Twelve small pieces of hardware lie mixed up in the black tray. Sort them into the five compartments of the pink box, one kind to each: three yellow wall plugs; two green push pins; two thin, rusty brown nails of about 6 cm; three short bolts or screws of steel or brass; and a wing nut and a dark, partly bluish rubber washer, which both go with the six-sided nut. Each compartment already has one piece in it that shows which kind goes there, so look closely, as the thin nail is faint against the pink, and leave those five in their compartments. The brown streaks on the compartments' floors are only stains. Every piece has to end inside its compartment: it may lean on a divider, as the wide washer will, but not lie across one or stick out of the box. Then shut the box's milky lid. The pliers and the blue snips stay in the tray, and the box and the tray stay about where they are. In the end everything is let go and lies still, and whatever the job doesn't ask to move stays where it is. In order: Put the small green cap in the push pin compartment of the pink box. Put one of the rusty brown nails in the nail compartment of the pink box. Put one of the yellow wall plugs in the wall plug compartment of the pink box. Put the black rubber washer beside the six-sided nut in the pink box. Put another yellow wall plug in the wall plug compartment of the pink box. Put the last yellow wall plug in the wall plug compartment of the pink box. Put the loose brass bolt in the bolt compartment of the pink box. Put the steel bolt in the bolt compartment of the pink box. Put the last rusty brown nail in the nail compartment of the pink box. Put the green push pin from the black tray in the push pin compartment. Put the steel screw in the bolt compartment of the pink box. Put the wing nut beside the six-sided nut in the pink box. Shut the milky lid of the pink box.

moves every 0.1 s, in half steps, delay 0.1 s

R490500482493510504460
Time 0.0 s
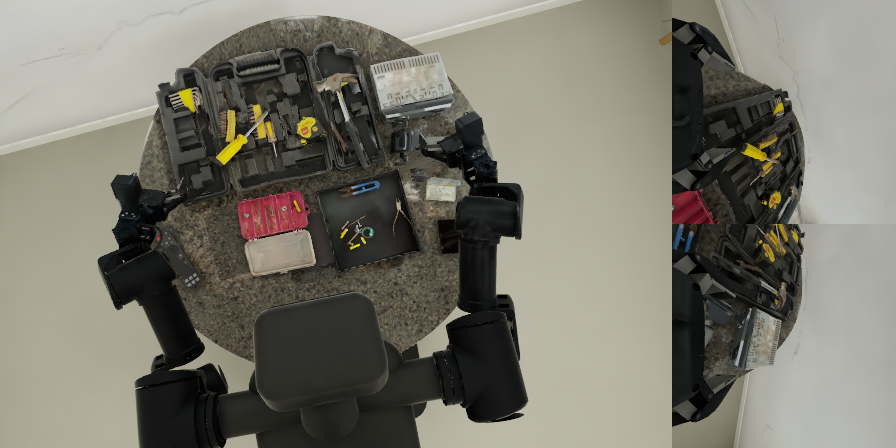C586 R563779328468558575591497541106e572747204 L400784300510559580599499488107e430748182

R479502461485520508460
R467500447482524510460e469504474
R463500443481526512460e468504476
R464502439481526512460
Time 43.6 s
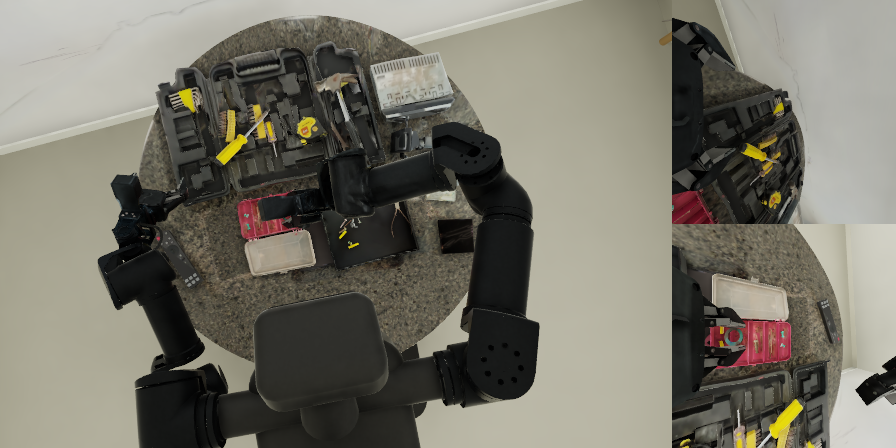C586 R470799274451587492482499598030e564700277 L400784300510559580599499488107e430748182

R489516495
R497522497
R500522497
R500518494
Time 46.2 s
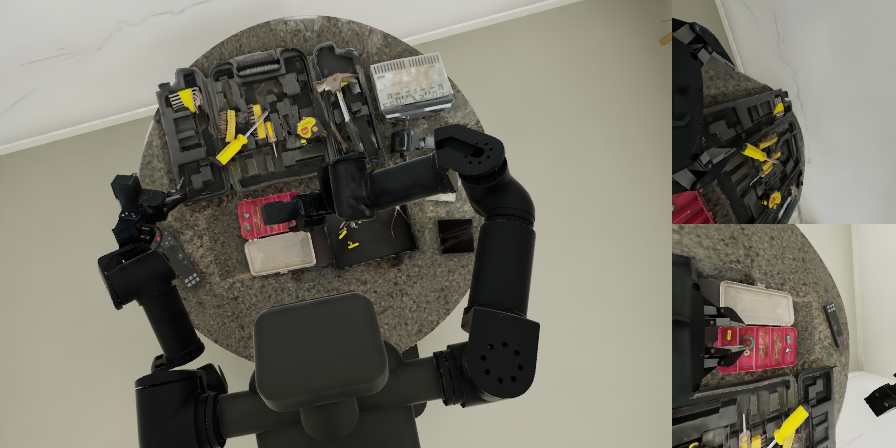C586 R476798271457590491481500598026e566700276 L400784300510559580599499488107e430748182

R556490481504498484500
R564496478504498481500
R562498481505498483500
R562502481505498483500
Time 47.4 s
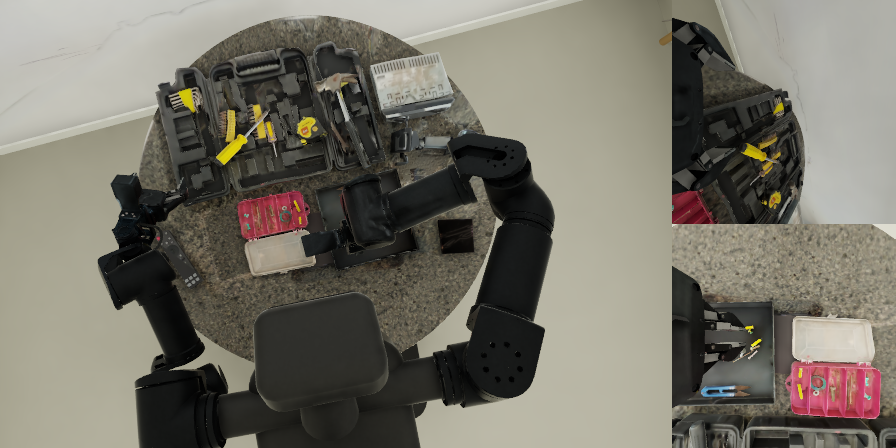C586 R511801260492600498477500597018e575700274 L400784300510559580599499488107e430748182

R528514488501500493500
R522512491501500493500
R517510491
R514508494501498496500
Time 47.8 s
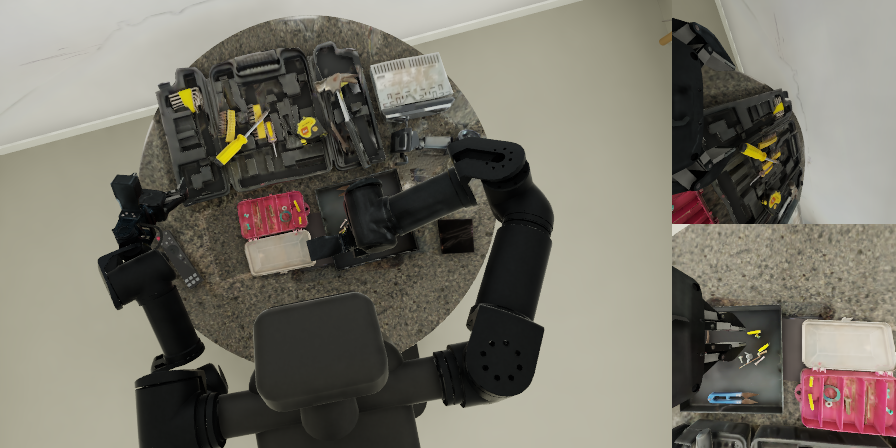C586 R516804258496600499477500597018e575702274 L400784300510559580599499488107e430748182

R514508497
R513506495500500497500
R514506494500500497500
R511506494
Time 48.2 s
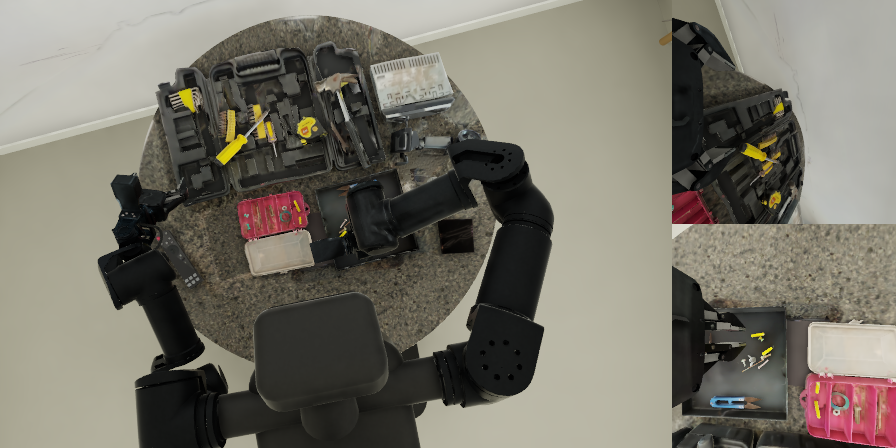C586 R518805257498600500476500597018e576702273 L400784300510559580599499488107e430748182

R506504497e493496504
Re492494506
R500498506
R499498504
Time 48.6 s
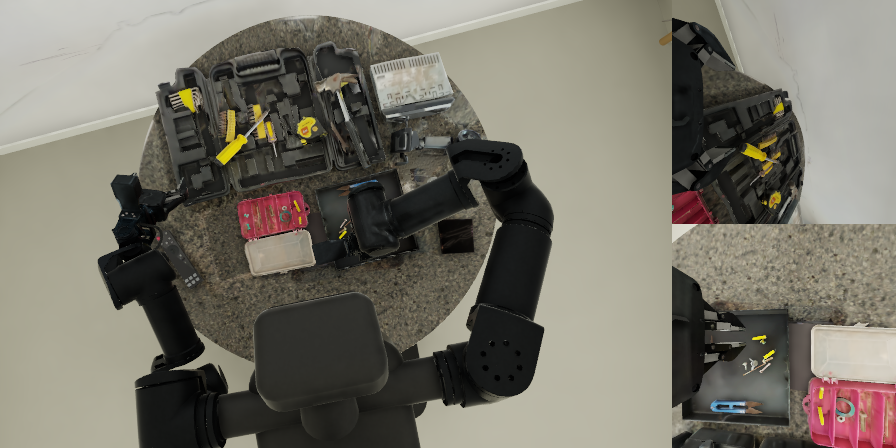C586 R520806256499600499476500597018e575702274 L400784300510559580599499488107e430748182

hold
hold
R492512500501500499500
R484528502
R487542496
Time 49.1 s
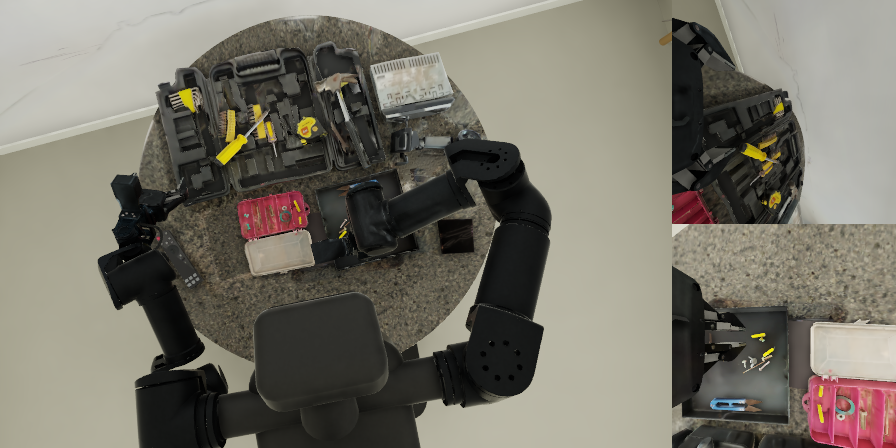C586 R518807257499600501476499597018e574703274 L400784300510559580599499488107e430748182

R496548493
R503540491
R504528493
R501516496
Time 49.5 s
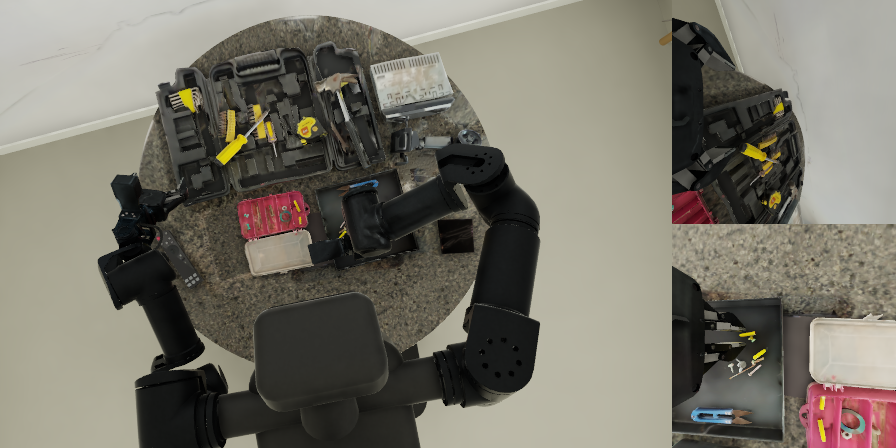C586 R517815257500600501476499597018e571707273 L400784300510559580599499488107e430748182

R501510496
R501506496499500499481
R501504496499500499481
R501502496499500499491
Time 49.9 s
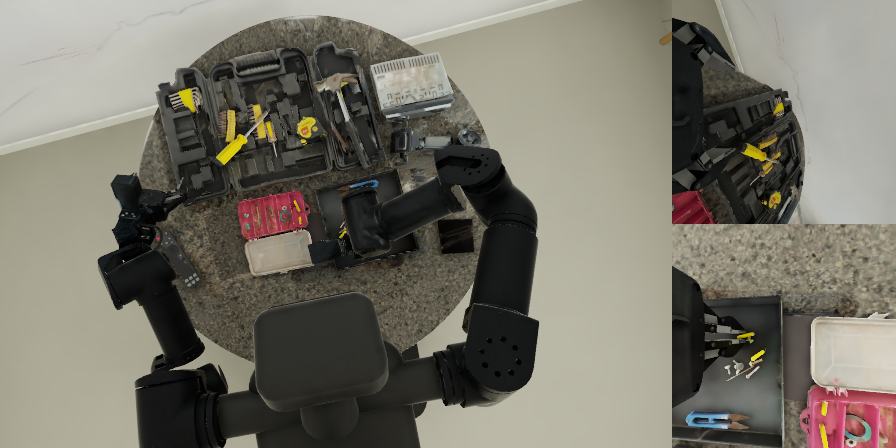C586 R517817257500600501476499597006e570708272 L400784300510559580599499488107e430748182

R501502496
R501480496
R500458497
R495450506501516501496
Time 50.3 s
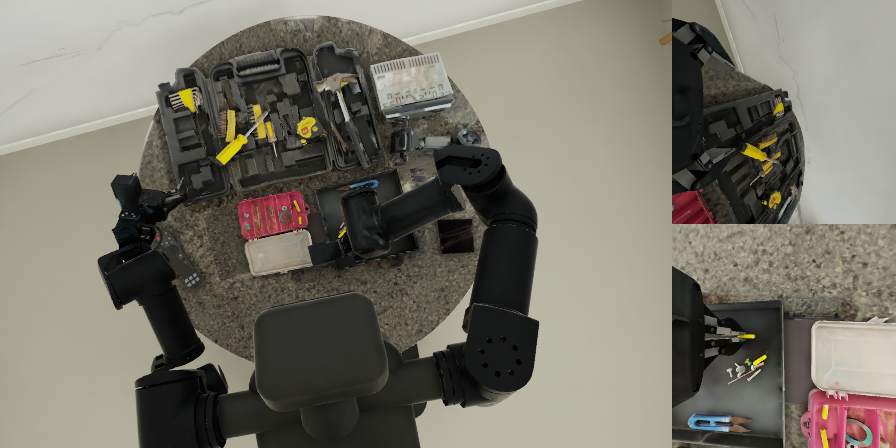C586 R518815255501600499476501597004e571707272 L400784300510559580599499488107e430748182

R492456509503532503496
R492462503501536501496
R492464500500536500496
R490464505500536500496
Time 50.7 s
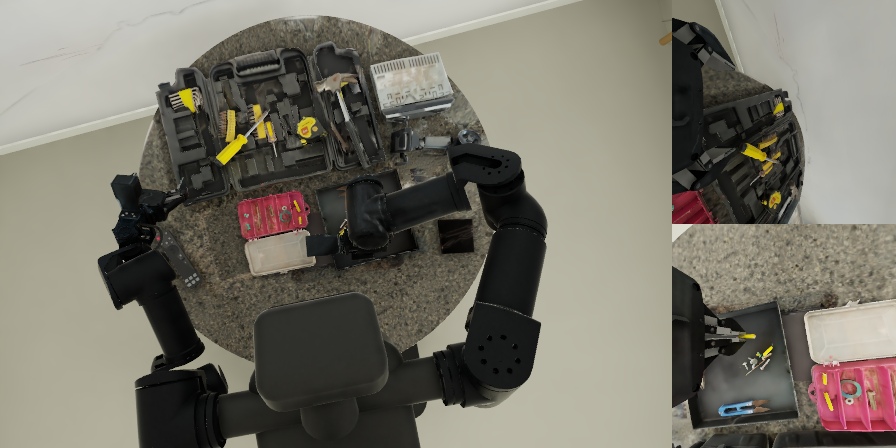C586 R516804256501600500500500600004e575708271 L400784300510559580599499488107e430748182

R490464505500536500496
R490464507501536501496
R490464507501536501496
R497480506501520501496
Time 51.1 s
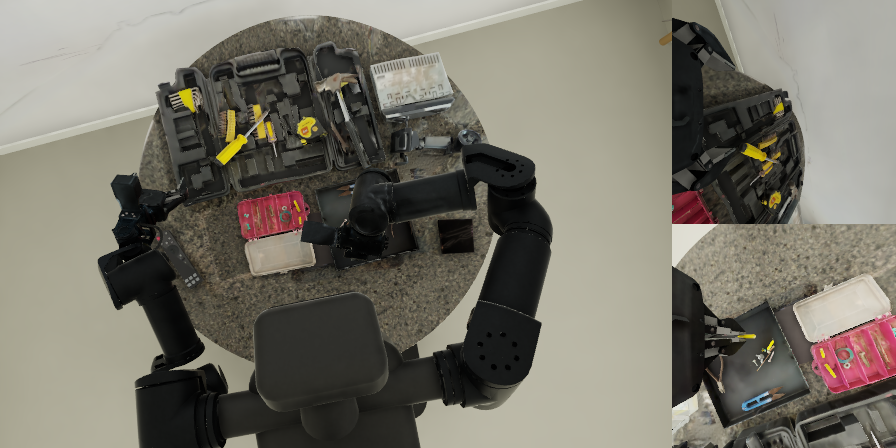C586 R515798256501600500523500597004e578709269 L400784300510559580599499488107e430748182

R499494504
hold
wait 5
R482502513500516500496
R464502524500530500496
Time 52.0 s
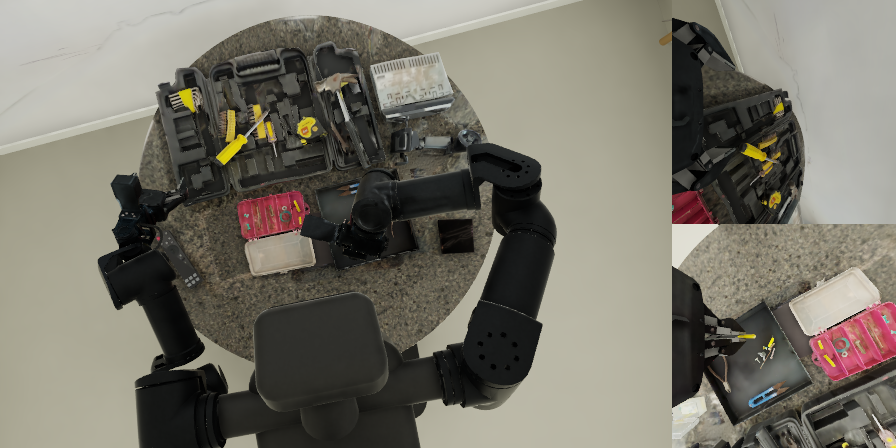C586 R514796257500600500530500595004e579709269 L400784300510559580599499488107e430748182

R456504532500536500496
R454504531500536500496
R454504534500536500496
R454502531500536500496
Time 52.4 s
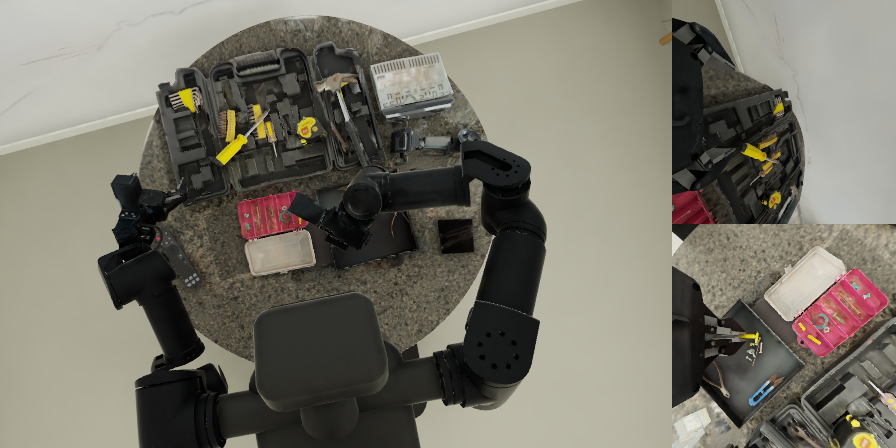C586 R505796263500600500553500585004e575710270 L400784300510559580599499488107e430748182

R454502531500538500496
R453504530500536500496
R453506530500536500496
R454506528500536500496
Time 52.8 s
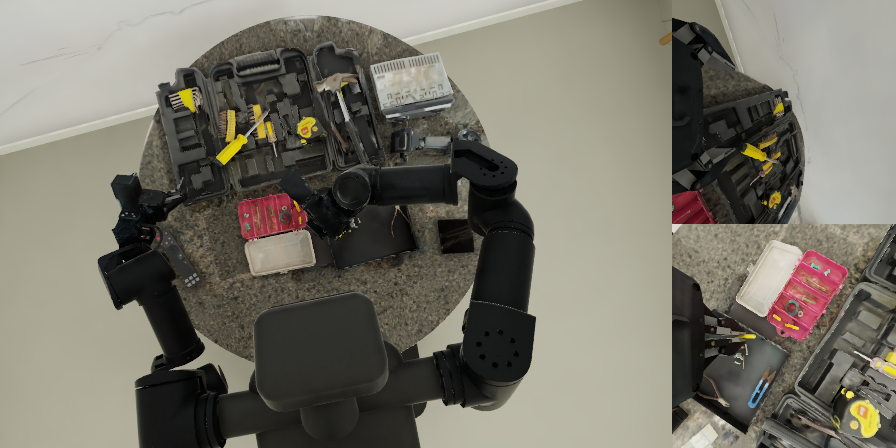C586 R495797269500600500574500567004e569713270 L400784300510559580599499488107e430748182

R454508528500536500496
R453508527500536500496
R454512525500538500496
R458516524500534500496
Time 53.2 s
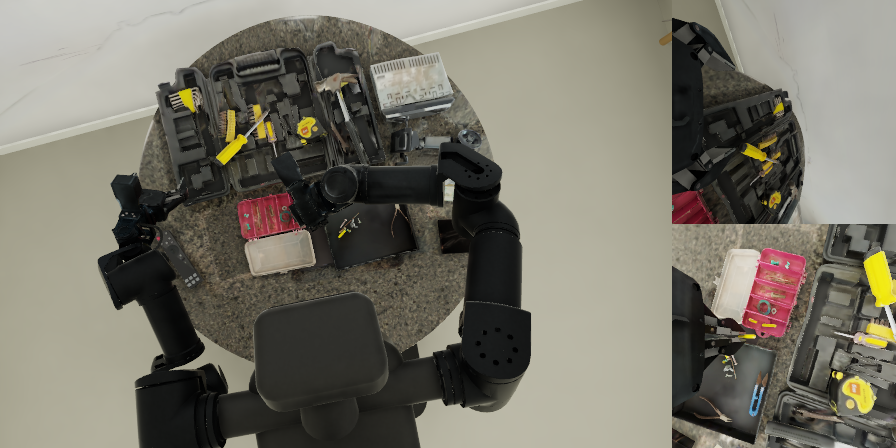C586 R486798275500600500589499545004e563716269 L400784300510559580599499488107e430748182

R474514514497520500496
R483518506497508500496
R487524507500506500496
R489524506e482496505
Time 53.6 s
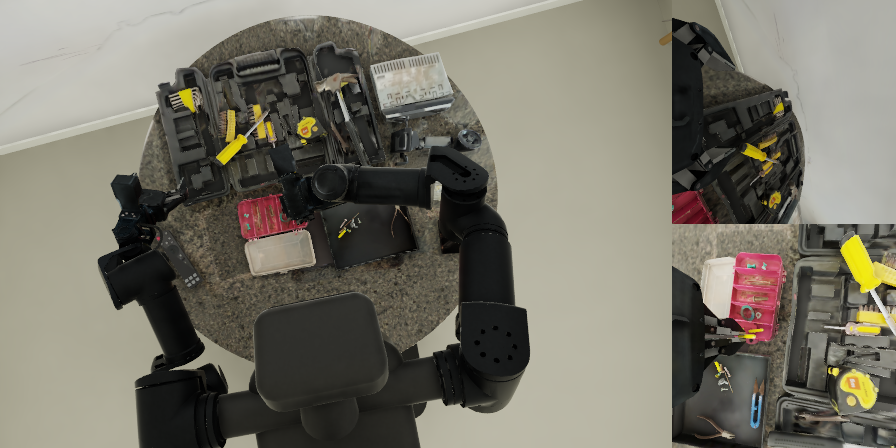C586 R481801279500600500595500532004e558718268 L400784300510559580599499488107e430748182

R493522502e483494506
R496514507501502499496
R495512509
R495514506
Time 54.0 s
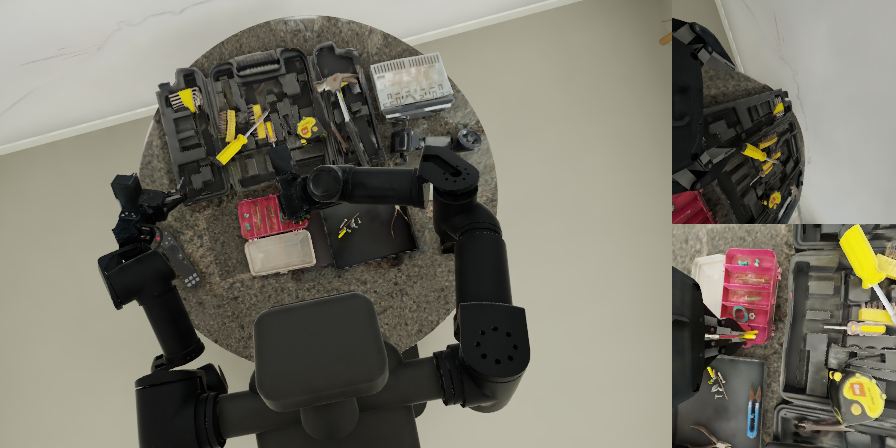C586 R479805279500600500595500530004e555718268 L400784300510559580599499488107e430748182

R494516503500502500496
R496514502
R497510500
R500504500
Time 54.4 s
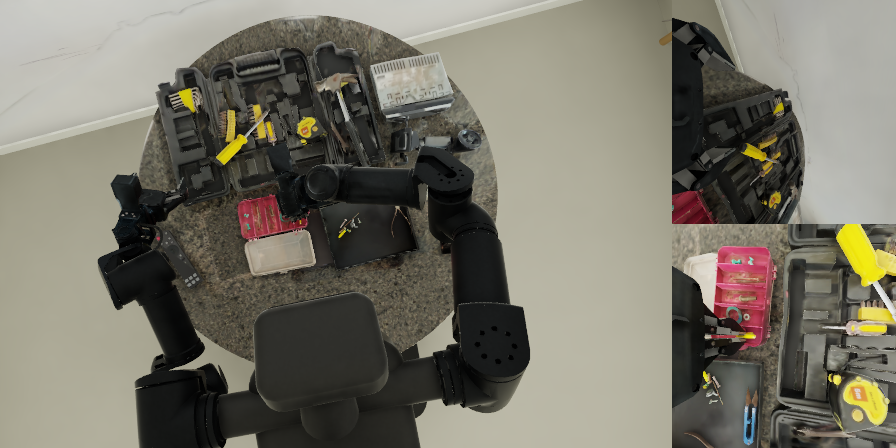C586 R478807280500600500596500529004e553718267 L400784300510559580599499488107e430748182

hold
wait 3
R501502499500500500514
R501502499500500500506
hold
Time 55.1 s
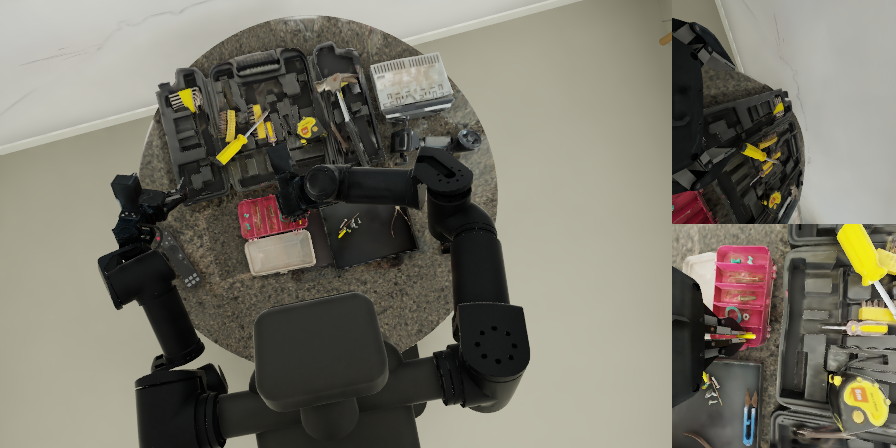C586 R478807280500600500596500529009e553718267 L400784300510559580599499488107e430748182

R500500500
R506482497500508500500
R511464491497514500500
R518464481493524502500
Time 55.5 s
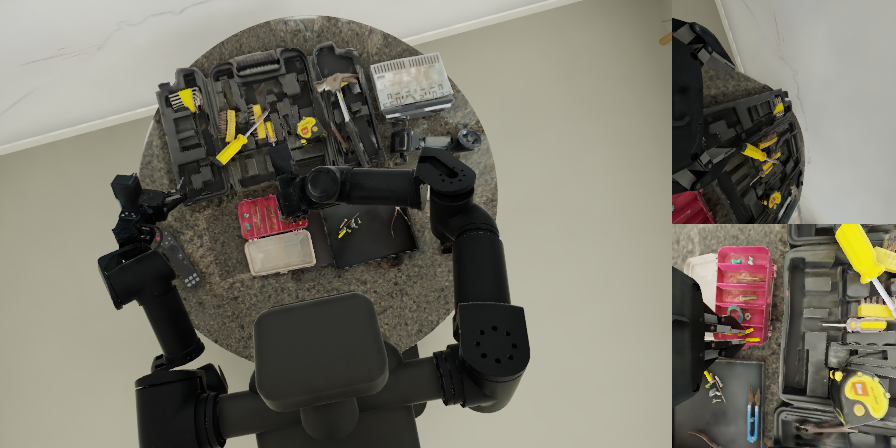C586 R479805279501600499597500526010e555719267 L400784300510559580599499488107e430748182

R525472477493532502500
R533484468492534503500
R534488466492534503500e556504487
R536494465490536502500e553500487
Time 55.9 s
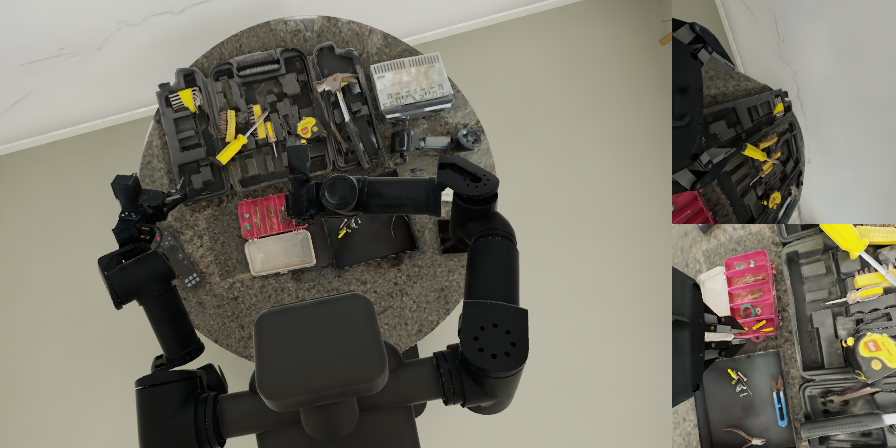C586 R484800275498600495600502503010e565721264 L400784300510559580599499488107e430748182

R536498468492534500500
R537502466492534500500
R537504463490534502500
R536508462490534502500
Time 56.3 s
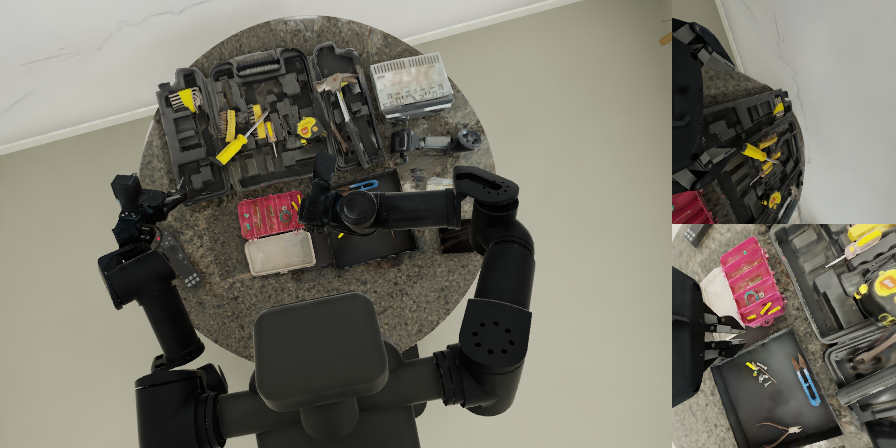C586 R491799269495599490597502478010e575722260 L400784300510559580599499488107e430748182

R536510465490536502500e542504476
R532512466490534502500e535500481
R530512474494526500500
R522512477494520500500
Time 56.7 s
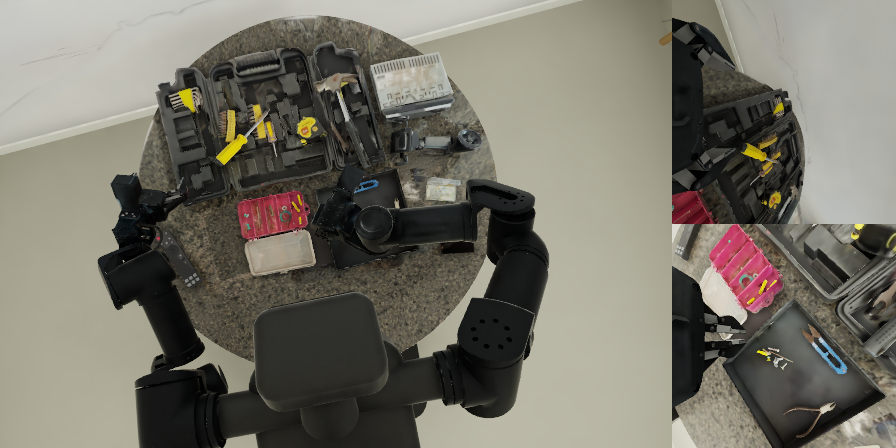C586 R497801263491599486589502454010e583724255 L400784300510559580599499488107e430748182

R516510480494516500500
R512508487497512500500
R511508488497510500500
R510508490497510500500
